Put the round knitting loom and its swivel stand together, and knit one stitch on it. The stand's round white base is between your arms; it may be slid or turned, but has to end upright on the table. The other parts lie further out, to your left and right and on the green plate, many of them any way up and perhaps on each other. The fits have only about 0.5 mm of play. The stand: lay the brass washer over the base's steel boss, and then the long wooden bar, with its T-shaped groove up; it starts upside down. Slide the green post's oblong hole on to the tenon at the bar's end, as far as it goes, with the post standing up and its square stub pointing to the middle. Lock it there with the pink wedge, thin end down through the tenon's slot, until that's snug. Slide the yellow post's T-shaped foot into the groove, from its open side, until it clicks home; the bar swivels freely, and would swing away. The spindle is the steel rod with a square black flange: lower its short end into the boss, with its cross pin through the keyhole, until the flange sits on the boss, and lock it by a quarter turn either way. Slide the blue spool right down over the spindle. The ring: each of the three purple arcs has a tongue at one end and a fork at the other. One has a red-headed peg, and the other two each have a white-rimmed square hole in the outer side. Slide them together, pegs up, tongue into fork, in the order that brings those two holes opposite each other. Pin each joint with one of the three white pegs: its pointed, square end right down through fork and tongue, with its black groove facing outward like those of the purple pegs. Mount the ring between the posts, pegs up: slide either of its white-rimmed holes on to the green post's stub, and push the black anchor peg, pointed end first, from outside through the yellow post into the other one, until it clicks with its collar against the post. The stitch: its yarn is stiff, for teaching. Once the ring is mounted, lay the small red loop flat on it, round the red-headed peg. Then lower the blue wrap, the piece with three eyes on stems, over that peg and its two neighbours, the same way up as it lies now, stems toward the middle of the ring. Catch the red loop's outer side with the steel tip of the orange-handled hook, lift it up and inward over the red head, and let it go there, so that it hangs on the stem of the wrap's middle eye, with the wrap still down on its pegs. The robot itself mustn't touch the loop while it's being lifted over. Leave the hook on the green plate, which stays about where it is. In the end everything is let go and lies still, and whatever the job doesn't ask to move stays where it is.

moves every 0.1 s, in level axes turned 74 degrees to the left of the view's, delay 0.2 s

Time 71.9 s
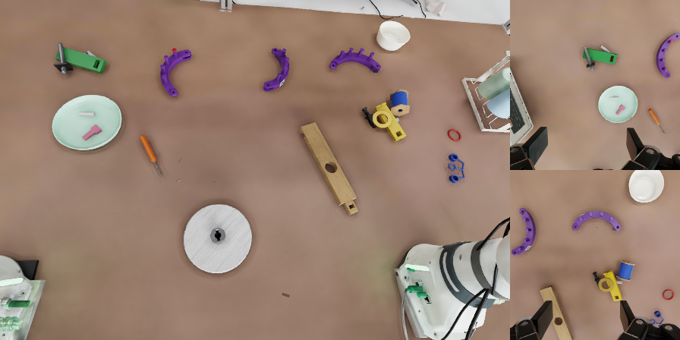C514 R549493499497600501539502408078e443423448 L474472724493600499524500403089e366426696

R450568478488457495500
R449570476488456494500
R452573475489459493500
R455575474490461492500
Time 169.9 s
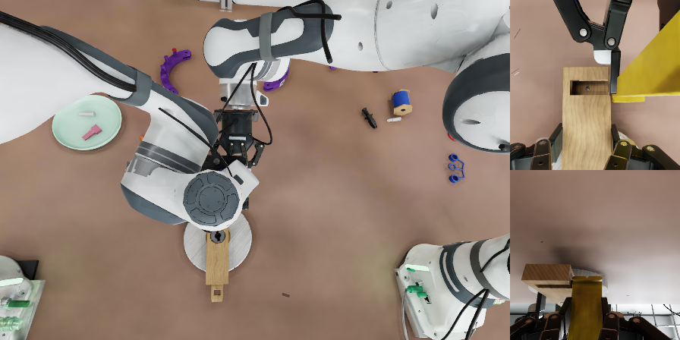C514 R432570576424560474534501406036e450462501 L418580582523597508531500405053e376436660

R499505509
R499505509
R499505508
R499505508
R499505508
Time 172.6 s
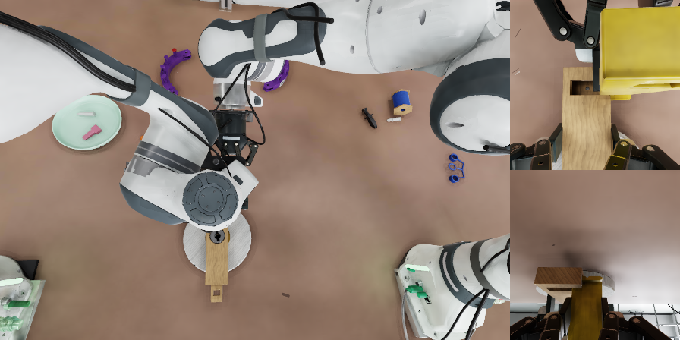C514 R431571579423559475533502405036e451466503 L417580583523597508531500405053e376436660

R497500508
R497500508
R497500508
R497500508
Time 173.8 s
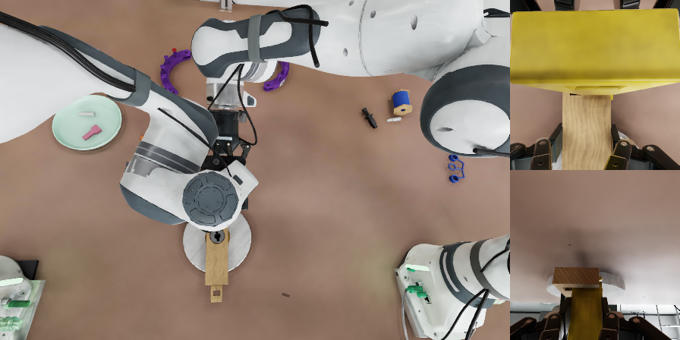C514 R429571584423559476532503405036e451468504 L417580583523597508531500405053e376436660

R498500506
R498500506
R498500506
R498500506
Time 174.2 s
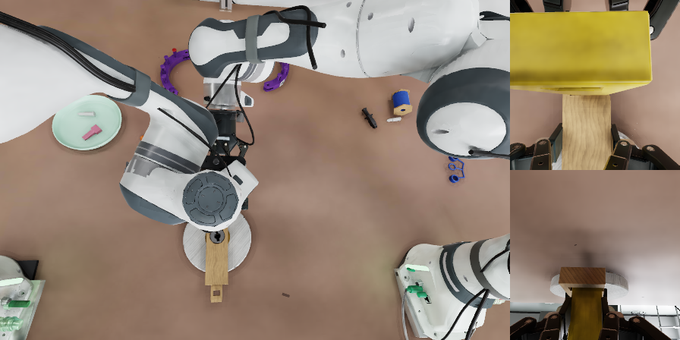C514 R429571586423559476532503405036e451470505 L417580583523597508531500405053e376436660

R498500505
R498500504
R499500504
R499500501
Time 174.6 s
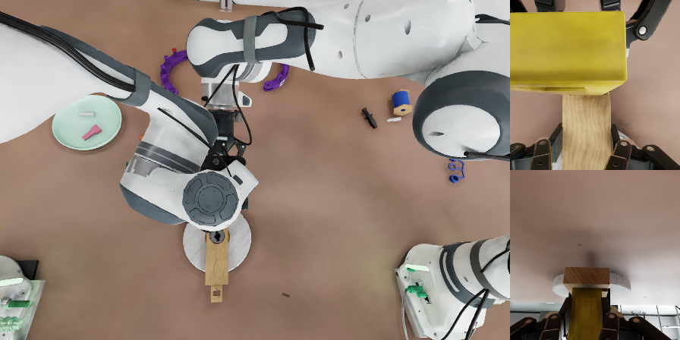C514 R428571587423559476532503405036e451471505 L417580583523597508531500405053e376436660

R500500499498498500490
hold
hold
hold
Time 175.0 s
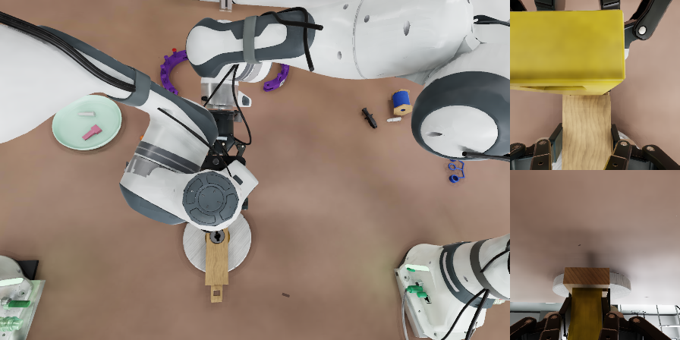C514 R428571587423559476532503405036e451471506 L417580583523597508531500405053e376436660

hold
hold
hold
hold
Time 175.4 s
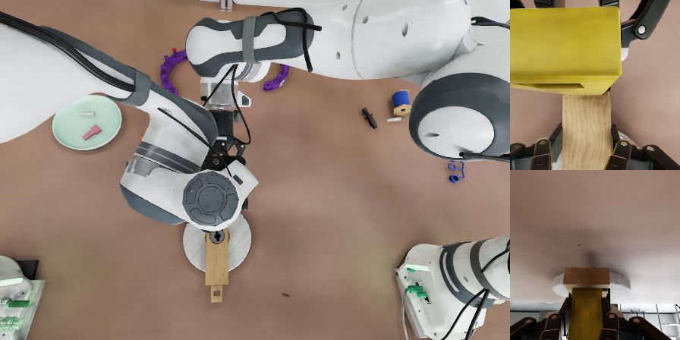C514 R428571587423558475532502405036e451472506 L417580583523597508531500405053e376436660

hold
hold
hold
hold
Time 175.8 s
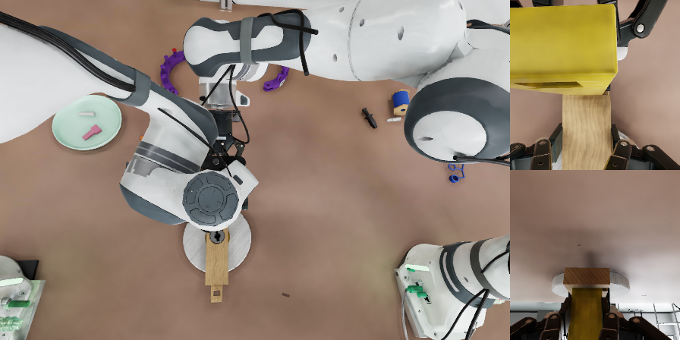C514 R428571587423558474533501406036e450473506 L417580583523597508531500405053e376436660

hold
R500500499500500499522 L501500500500500500515
R500500499500500499522 L501500500500500500515
R500500499500500499522 L501500500500500500515
R500500499500500499517 L501500499500500500510
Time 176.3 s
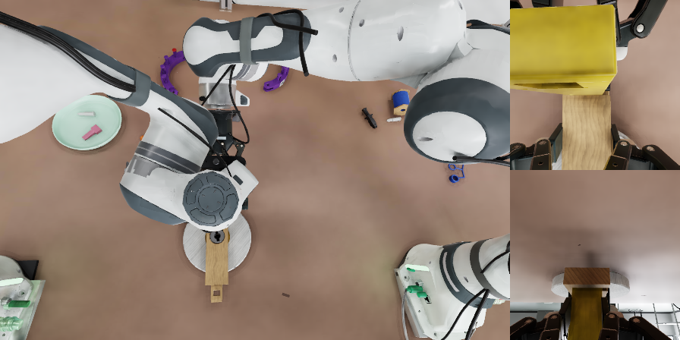C514 R428571587423559474533501406039e450473507 L417580583523597508531501405055e376436660

R503499499 L501501498
R505499499 L501502499
R505499499 L501503499
R505499499 L501503499
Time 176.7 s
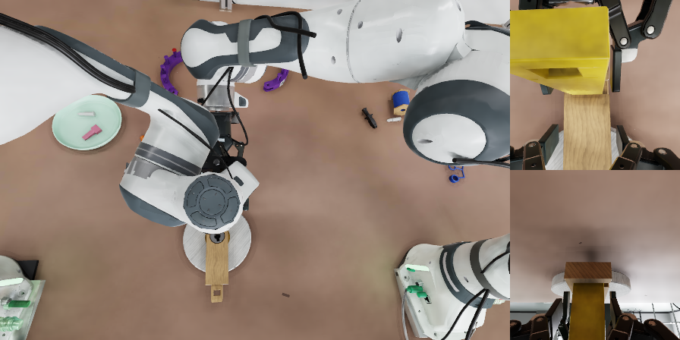C514 R427571587424559473534501406058e450473507 L417579583524597509531501405068e376436660

R503499499 L501503499
R502498499 L501503499
R500498499 L501503499
R499498499 L501502499
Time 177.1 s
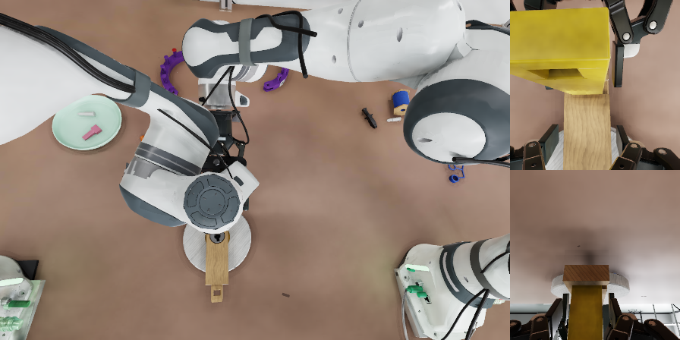C514 R428571587424559473533501406058e450473507 L417579583524597509531501405068e376436660

R510489503 L497488498
R522481506 L493473496
R541473514503500493500 L490449502
R556468521505500487500 L489429510500500499500
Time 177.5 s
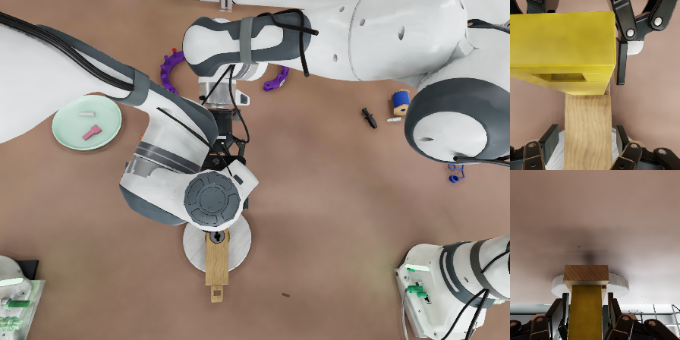C514 R430571587424560474533501406058e450472506 L417579583522597509532501405068e375435660

R569467524507500477500 L492415529
R575468525509499471500 L494410545503500496500
R578472521510499468500 L498413561504499496500
R578475518510499467500 L502417569504499495500
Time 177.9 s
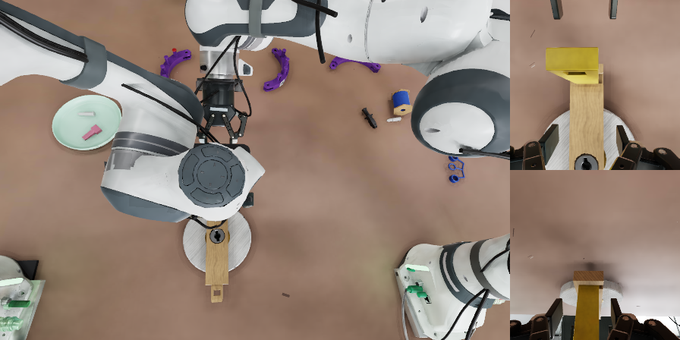C514 R447563592435573479533502406058e452470504 L414562581517598506533500405068e364428666

R578478506509500468500 L508424575504498496500
R577480494509500470500 L512429577503498496500
R571483472508500474500 L518437580503497498486
R564483453507499477500 L520443580502497500486
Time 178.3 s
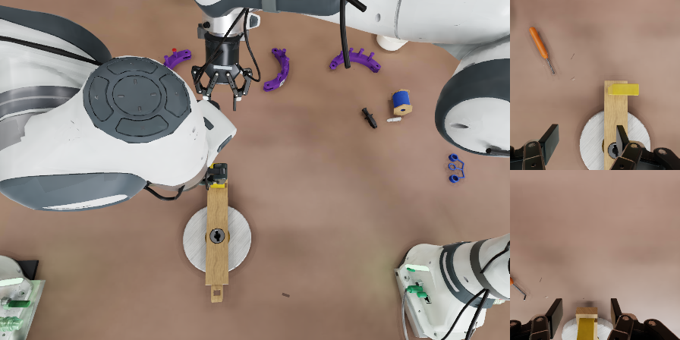C514 R474554598464593489533502406058e449461501 L415538598516598508534502406068e336421675

R548483431505498482500 L522452580501497501487
R533484417504498486500 L523458579501497502500
R514485407502498490500 L526466580501497502500
R501487402502498493500 L527470581501497503500
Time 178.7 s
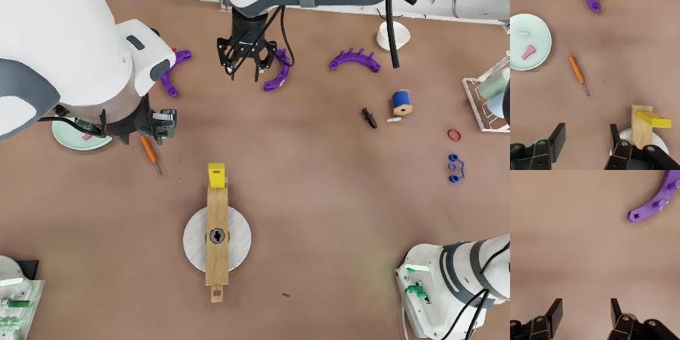C514 R496549588489599497532501405058e446447491 L423521621516598510537504407054e319421681

R489489401502498495500 L530476582501497503500
R483490402502498497500 L533480583502497503500
R478490404502498498500 L536484583502497503500
R475490406502498499500 L539487584504497503500
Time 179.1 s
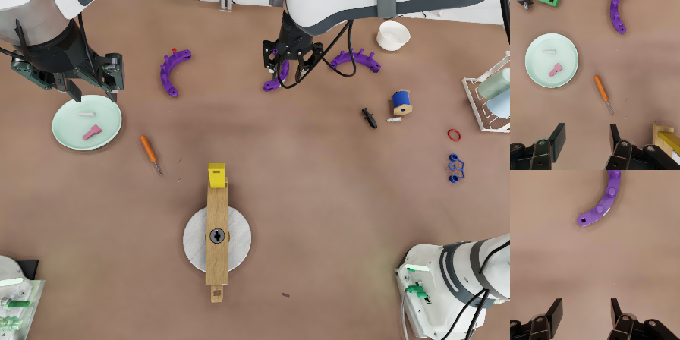C514 R500545562497600499532499405058e439431473 L432514644512599509540504408054e316422684

R473489408 L542493584504497503500
R471489410 L546500583505498505500
R471489419 L550510581504498506500
R472489427502498499500 L553517580504498506500
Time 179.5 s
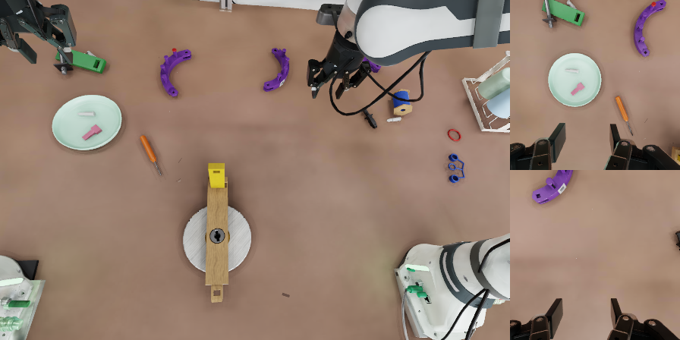C514 R494543534499600498533499405058e430421452 L442510669510599509543503410054e319421685

R475489440503498499500 L556525578504498506500
R479490451503498499500 L558530577505498505500
R487492469 L558538574505498505500
R494493483 L558543571505498505500
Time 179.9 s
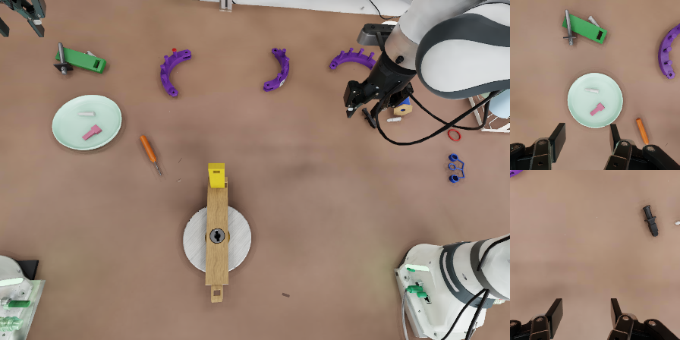C514 R487541515499600498533499406058e421419434 L452513689506599509545505411054e330419686

R499495494 L557551566504498505500
R503496499 L556557563504499504500
R505496500 L554566555505499504500
R505496501 L552572549505499504500
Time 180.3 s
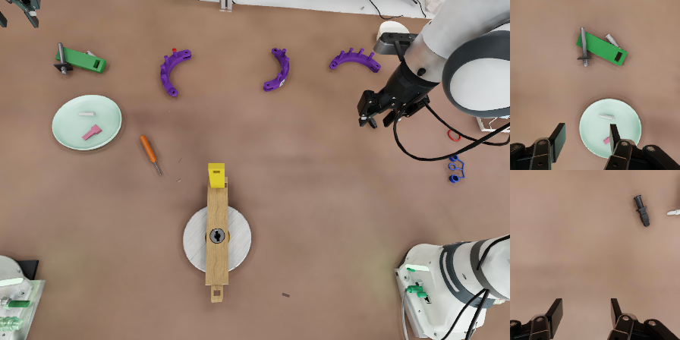C514 R483540507500600500533500406058e414420424 L467527711501600509548507413054e353422691

R505496501 L547572538505500504500
R504496502 L542569530504501503500
R504496502 L531557522504501502500
R502497502 L521546518505502501500
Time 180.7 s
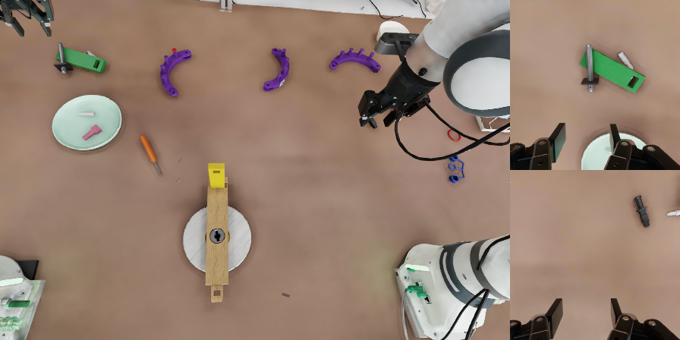C514 R483540506499600500534501406058e415420424 L479548723498600509551509414054e373429696

R501498501 L513527514505502501500
L509511512505502500500
L507501510505502500500
L507498510505502500500
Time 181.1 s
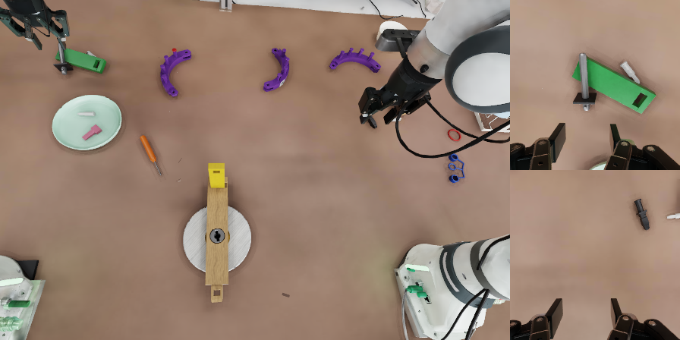C514 R484539507500600501534501406058e415420424 L484561726496600509550509414054e384436698

L505499510505502500500
L504500509504502500500
L503501507503501500500
L503502504
